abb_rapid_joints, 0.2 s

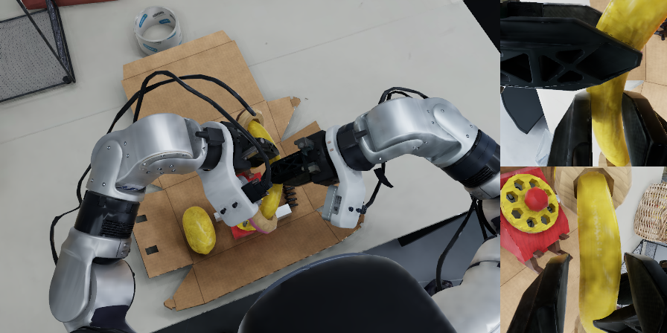R joints -49 -65 23 -11 -2 -43 60, 251 -54 158, 15 75 -64, 11 63 77, 33. L joints -82 32 -40 25 7 -55 -70, 281 -54 165, -4 -72 -69, 12 68 -72, 16. Camera 94 45 674, 34 -13 -93, -36 -93 0
T_ROB_R: MoveAbsJ [-48.8,-65.0,22.9,-11.2,-1.9,-43.1,59.7], vmax, fine, tool0;
T_ROB_R: g_MoveTo 32.8;
T_ROB_L: MoveAbsJ [-82.4,32.1,-40.4,25.5,6.9,-55.4,-70.4], vmax, fine, tool0;
T_ROB_L: g_MoveTo 15.7;

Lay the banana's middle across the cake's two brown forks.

T_ROB_R: MoveAbsJ [-48.6,-65.3,22.8,-11.9,-2.1,-42.2,59.4], vmax, fine, tool0;
T_ROB_R: g_MoveTo 0.0;
T_ROB_L: MoveAbsJ [-82.2,32.2,-40.3,24.8,6.8,-55.1,-70.4], vmax, fine, tool0;
T_ROB_L: g_MoveTo 0.0;
